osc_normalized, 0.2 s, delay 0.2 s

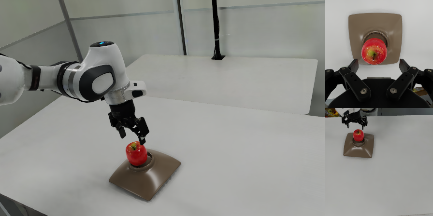R 518 -3 174, 0 -2 -100, 0 -100 2, 89. Camera 49 -609 744, 62 58 -52, 59 -79 -18

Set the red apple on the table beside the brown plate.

[-0.001, 0.002, -0.001, 0.000, 0.000, 0.000, -1.00]
